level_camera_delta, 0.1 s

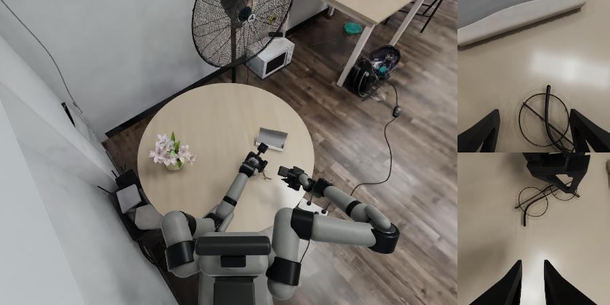R 248 1100 468, -48 78 40, 35 -25 90, 19. L 143 1166 598, 41 76 50, 78 -1 -62, 61. Camera 1201, -2 87 49, 100 2 0

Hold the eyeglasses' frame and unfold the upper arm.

R500500500500500500501 L497502496502516495495
